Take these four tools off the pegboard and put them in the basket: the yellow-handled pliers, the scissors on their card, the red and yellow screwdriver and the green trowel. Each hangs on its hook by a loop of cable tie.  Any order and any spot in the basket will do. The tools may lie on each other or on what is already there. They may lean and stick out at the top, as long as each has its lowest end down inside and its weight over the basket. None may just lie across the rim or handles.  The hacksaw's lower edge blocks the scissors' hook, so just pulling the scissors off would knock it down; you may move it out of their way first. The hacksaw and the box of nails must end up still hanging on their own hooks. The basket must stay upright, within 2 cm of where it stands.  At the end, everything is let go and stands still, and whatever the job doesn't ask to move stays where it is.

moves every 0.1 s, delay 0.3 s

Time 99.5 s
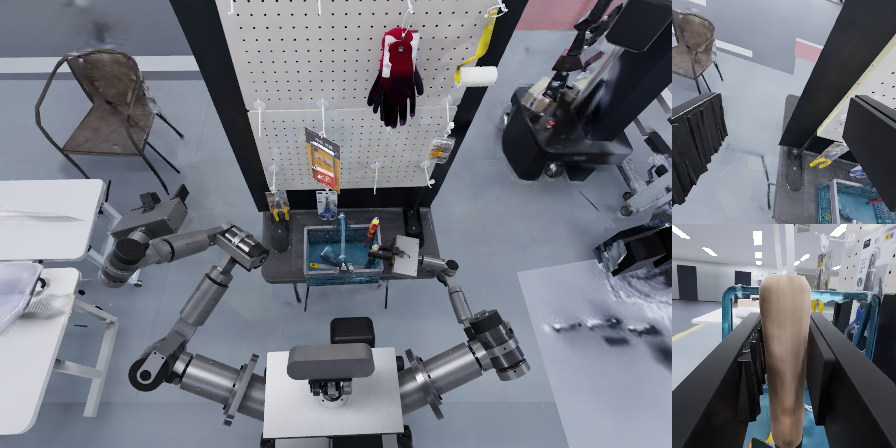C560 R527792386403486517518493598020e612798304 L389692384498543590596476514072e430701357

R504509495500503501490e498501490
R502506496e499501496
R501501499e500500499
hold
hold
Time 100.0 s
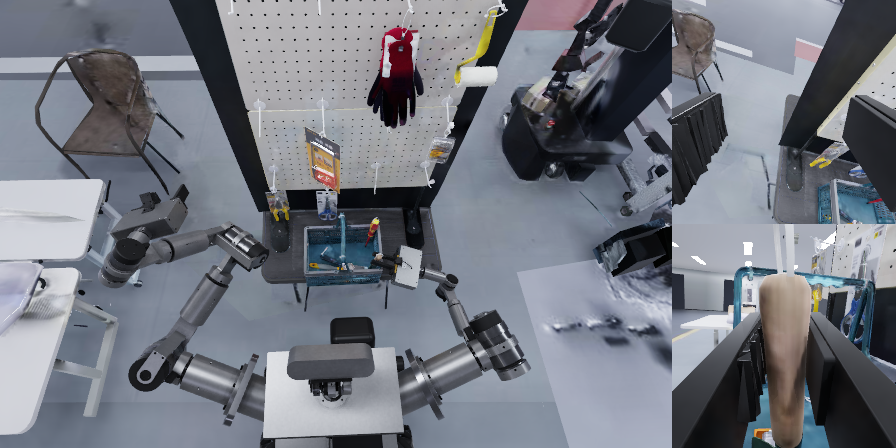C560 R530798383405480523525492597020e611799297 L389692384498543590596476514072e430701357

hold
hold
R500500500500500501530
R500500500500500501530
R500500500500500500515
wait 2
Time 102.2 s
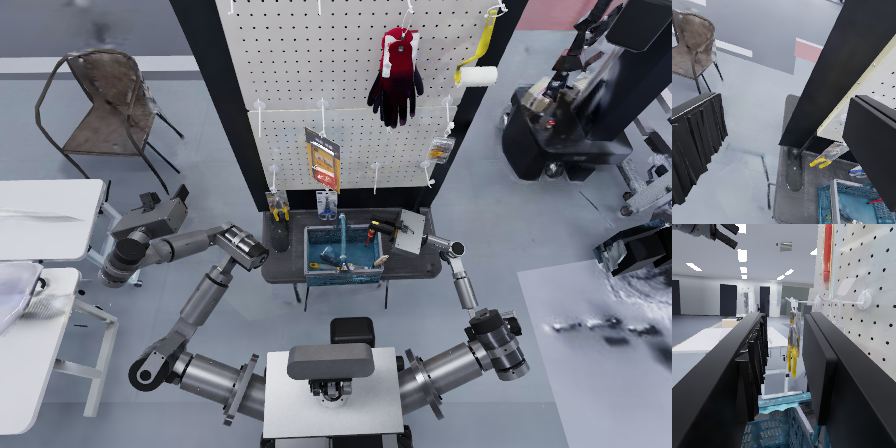C560 R524753398405479525526495596020e615794316 L389692384498543590596476514072e430701357

R461464517500500501495
R461465517499500501500
R461464516499501500493
R461464516499501500494
R477478508
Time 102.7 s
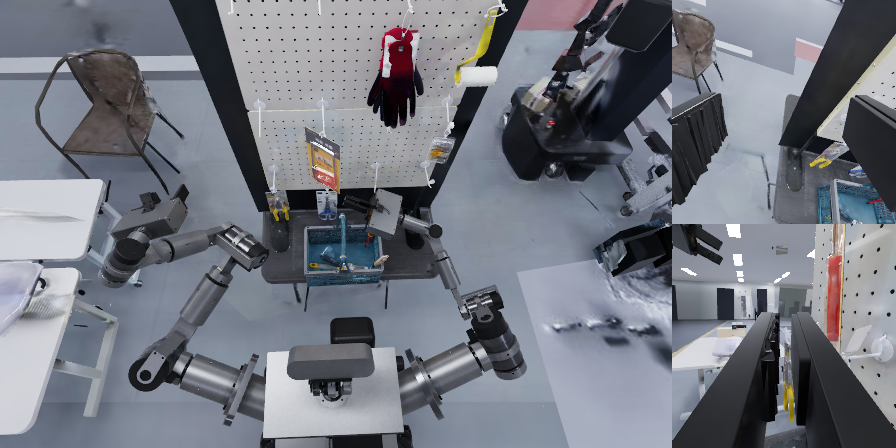C560 R503735407406478527528498596007e604788333 L389692384498543590596476514072e430701357

R494493501
hold
hold
hold
L499500501e499500501
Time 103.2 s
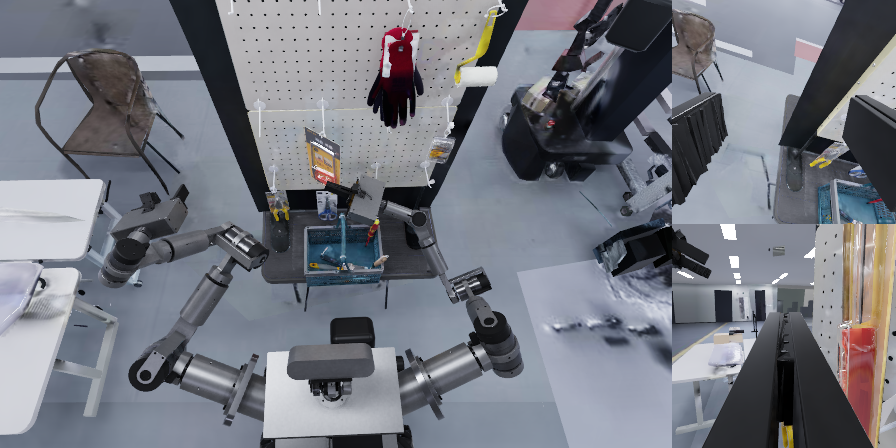C560 R490724411406478528529500596000e595782344 L389692384498543590596476514072e430701357

L499500504499501503500e498503502
L499501509498503506500e497506503
L498501514498505509500e496509505
L498502519498506511500e494512506
L500504523497508513500e493515507
L501507527496510514500e492517507
L504510531496512515500e490519508
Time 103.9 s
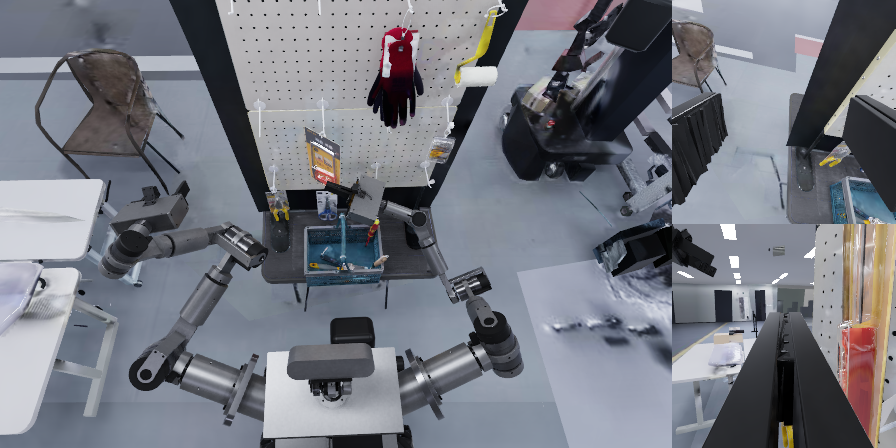C560 R490724411406478528529500596000e595782344 L389692389498545589599487509072e428704358

L507514534495514515500e489522508
L509518536494516515500e487523508
L512523537494517514500e486525507
L517529538495520513500e486527506
L520535536494522511500e485528505
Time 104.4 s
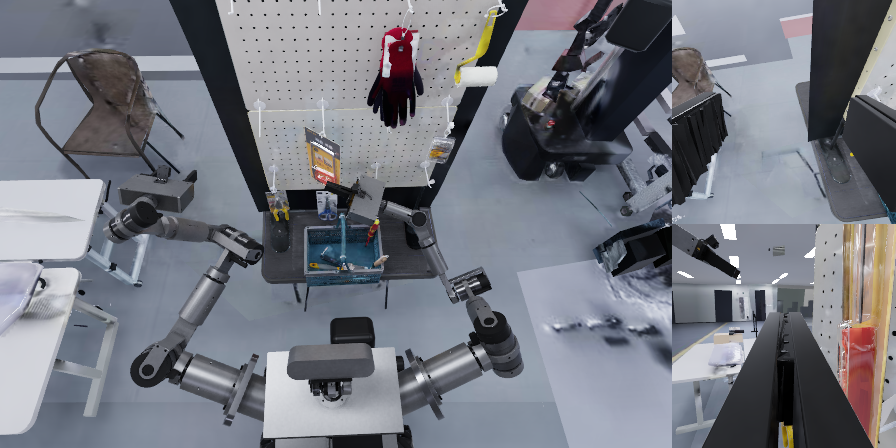C560 R490724411406478528529500596000e595782344 L391697405505552585598515486072e423714362

L522540533494522508500e483527504
L525544529494523506500e483529503
L527547524494524503500e482528502
L528549518494524500500e481528501
L528549512494523497500e481528499
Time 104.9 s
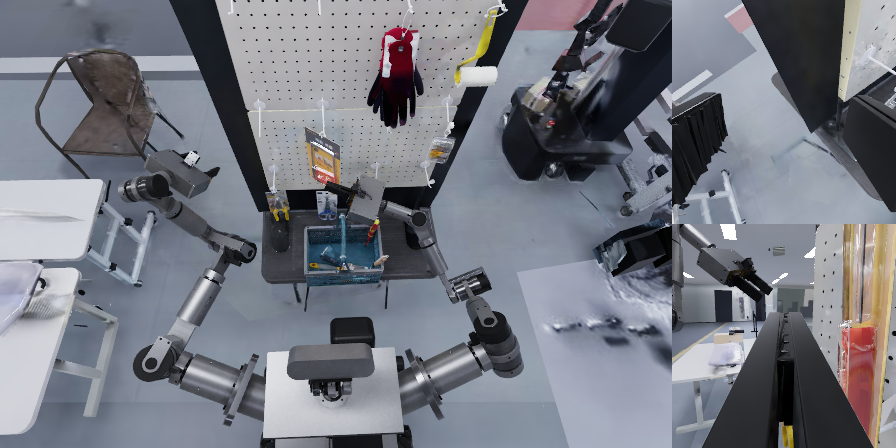C560 R490724411406478528529500596000e595782344 L401714425525563573579531447072e415728364

L528548506494522494500e481527498
L526544500494520492500e481526497
L525538496495519490500e482524496
L521535493496517489500e482523495
L520529490496515487500e483522494
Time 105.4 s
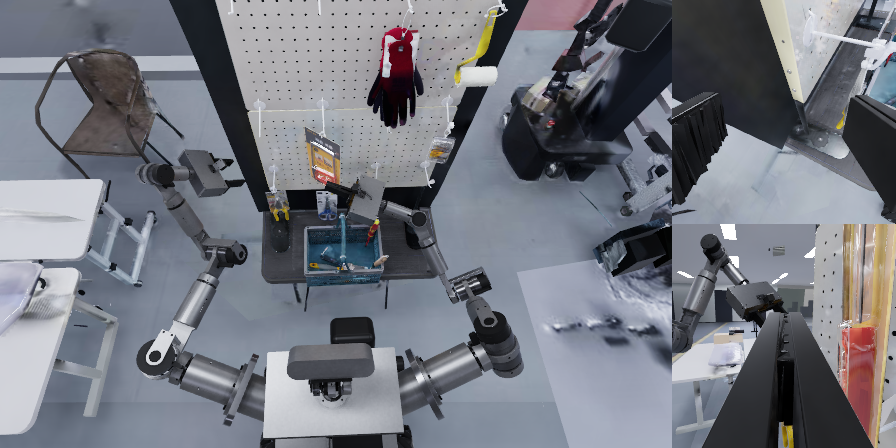C560 R490724411406478528529500596000e595782344 L417738433556567549549521415072e405742364

L517523489496513486500e484519494
L512518489496510487500e485517494
L509513489497508488500e486515494
L507510490498507488500e488513494
L504507492497505490500e490510495
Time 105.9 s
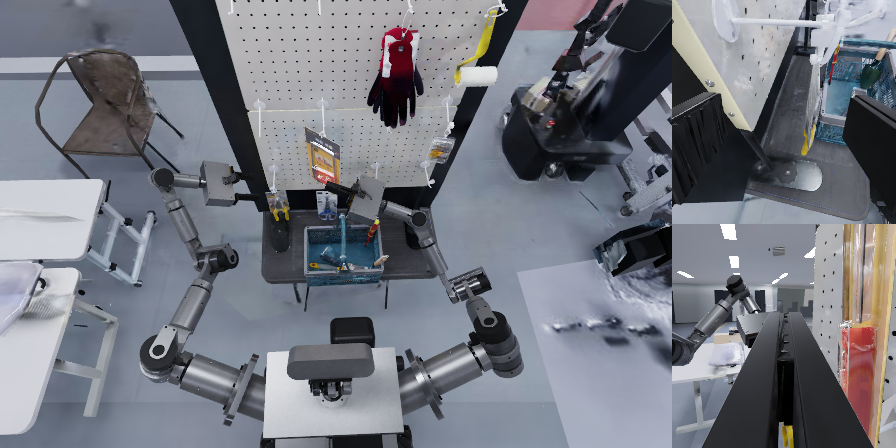C560 R490724411406478528529500596000e595782344 L428754429581553524524507403072e396753361

L502504494498504492500e491508496
L501503496499502494500e494506497
L501501497499501496500e497504498
Le498501500
hold
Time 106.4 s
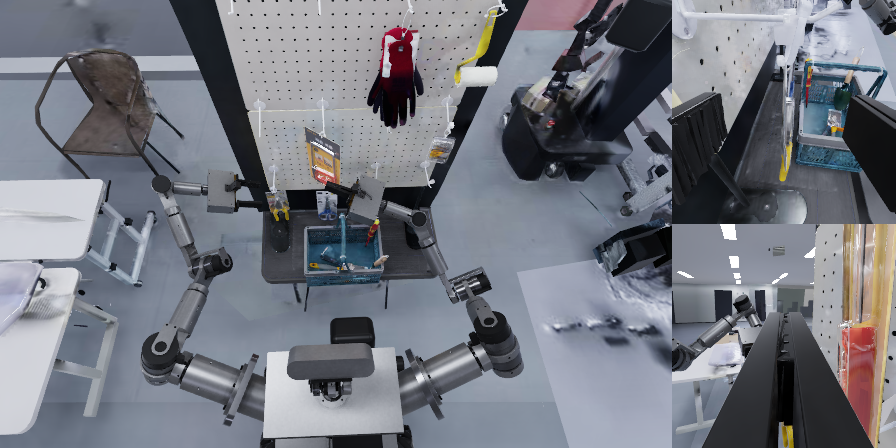C560 R490724411406478528529500596000e595782344 L432757425592537514515500401072e391759358

hold
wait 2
L505502501500500500483
L511504502500500500483
L512504502500500500494
L513505501
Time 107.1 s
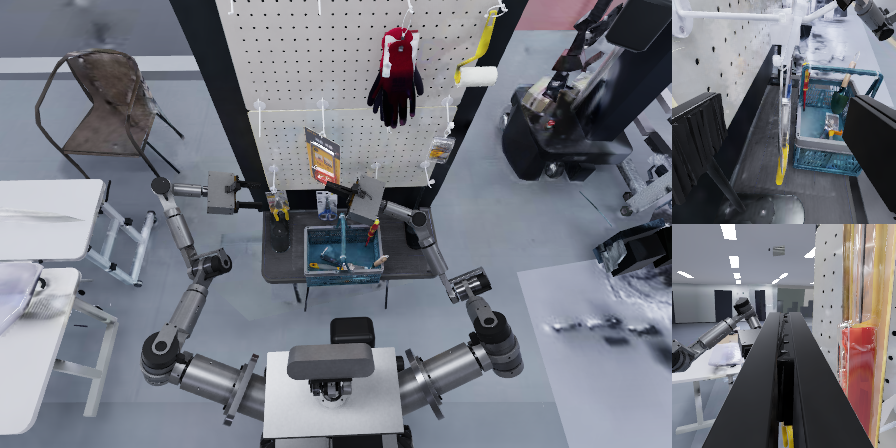C560 R490724411406478528529500596000e595782344 L432757425593535513514500401066e390760357

L511504501
L511504501500501500481
L513505502500500500482
L513504502500500500495
L513505501
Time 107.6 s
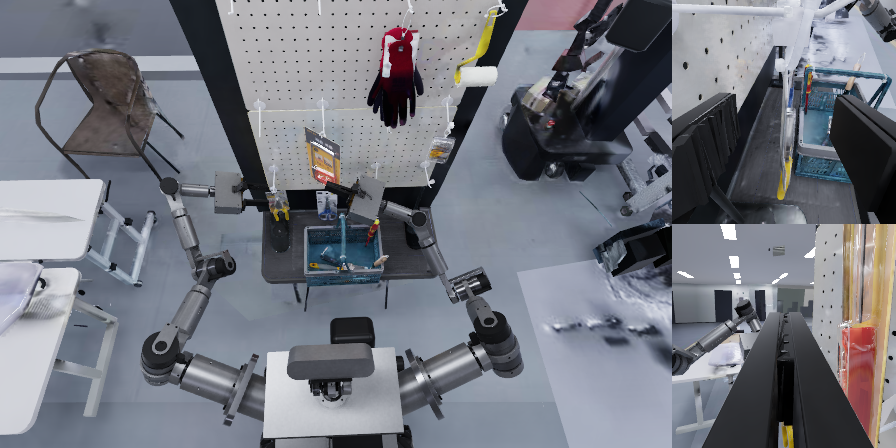C560 R490724411406478528529500596000e595782344 L438760426593534513514499401049e393761357

L511504501
L506502500500500500462
L501500500500500500462
L500500500500500500488
hold
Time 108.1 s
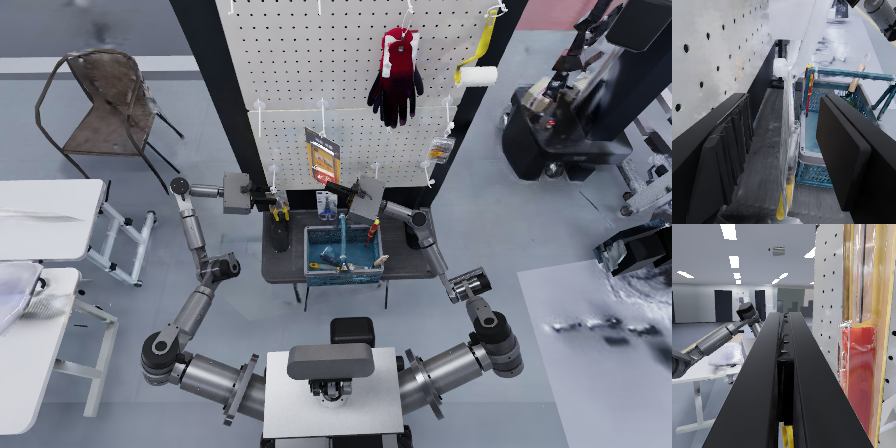C560 R490724411406478528529500596000e595782344 L444762427593534513514499401026e396762356

hold
hold
L500495494
L500491488
L500492487
L501494488
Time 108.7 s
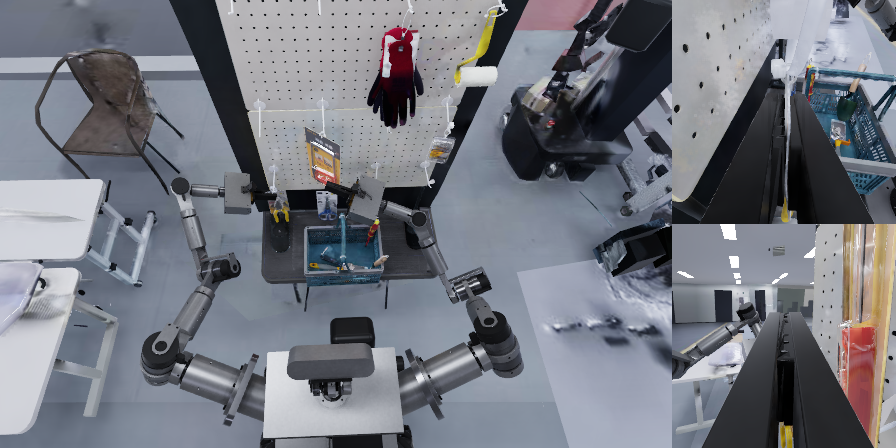C560 R490724411406478528529500596000e595782344 L444762427593534513515499401002e397763356

L503489482
L504483475
L519478473501500500499
L534473473502501500499
L539471473503501500499
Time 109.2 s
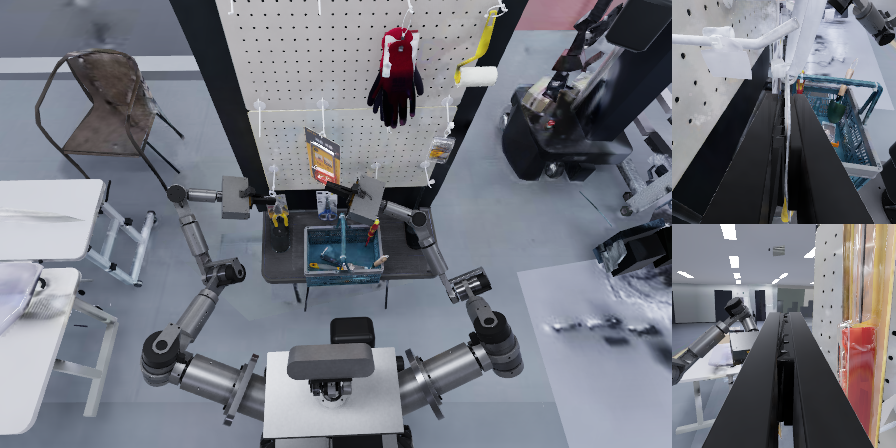C560 R490724411406478528529500596000e595782344 L445757418593535513515499401002e402766353

L539472473
L538472472502501500499e517499494
L538471472e512499495
L538474472502501501499
L537472472
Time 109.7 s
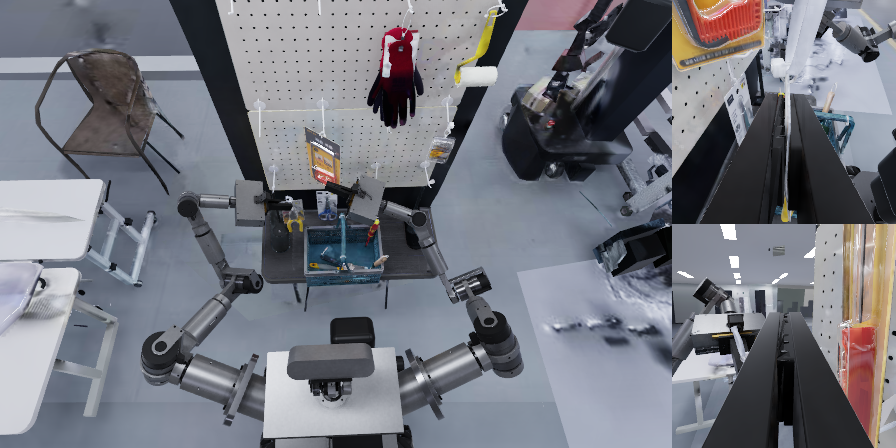C560 R490724411406478528529500596000e595782344 L463742404593534514514502401002e415766350

L521483484e505496500
L505496496e493502502
L499502501
hold
hold
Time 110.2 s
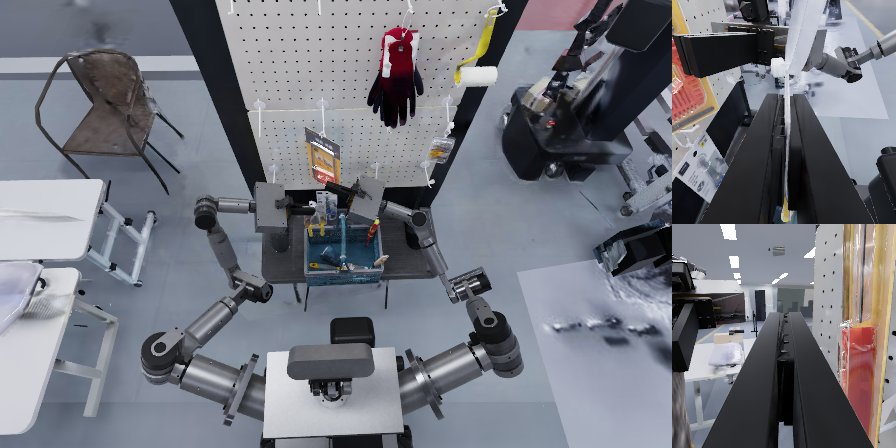C560 R490724411406478528529500596000e595782344 L480730393593534513513504401002e422764348

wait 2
L501503501501500500499e498503499
L502511503502500500499e492511495
L503523505503500500499e485520491
L504537506504500500499e478529484
L505549504505500501499e471535478
L505559501504500501499e467538472
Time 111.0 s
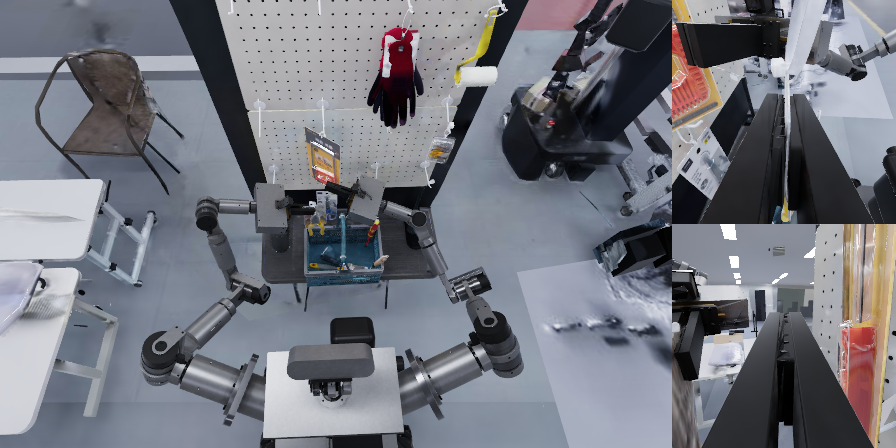C560 R490724411406478528529500596000e595782344 L480733394593533515513507401002e418768346

L504567496503500501499e464538465
L503573489503500502499e462536460
L503576482502501502499e462532456
L501576476e464526454
L499571472e466521454
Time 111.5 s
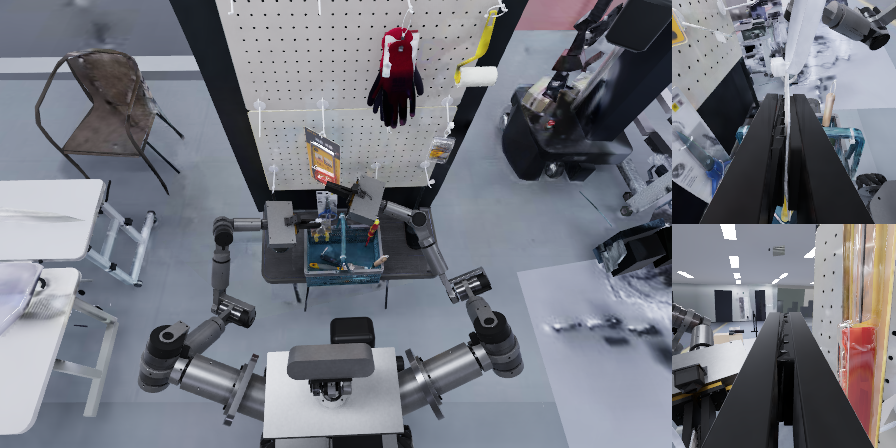C560 R490724411406478528529500596000e595782344 L483760395593532518513517402002e403785332

L499564470499500501499e470515457
L498553471e476510462
L497539476e483506471
L498523486e490503483
L499509495e496501493
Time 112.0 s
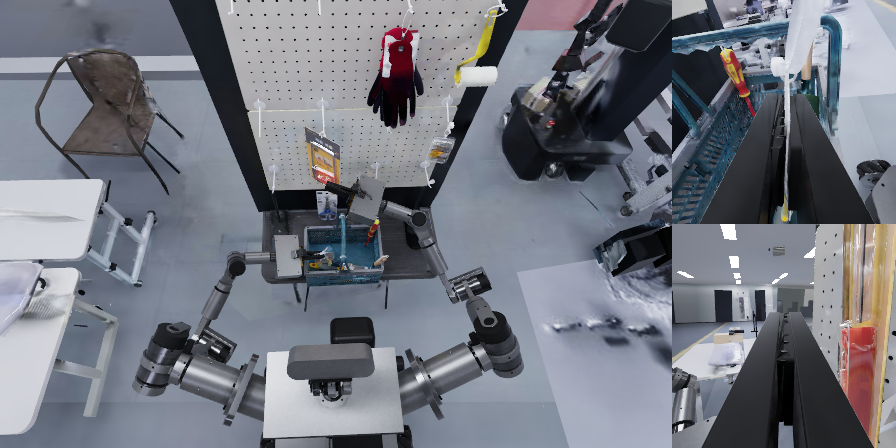C560 R490724411406478528529500596000e595782344 L485795382593532518512519403002e387797310

L500502499
hold
hold
hold
L500500500500499500535
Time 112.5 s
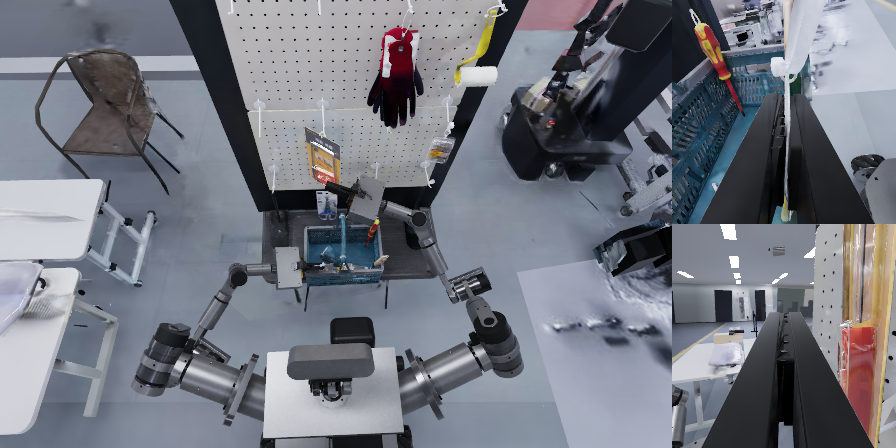C560 R490724411406478528529500596000e595782344 L484803377593533518512519402002e383798303

L500500500500499499535
L500499500500500499514
L500500500
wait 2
L494500499
L488499498
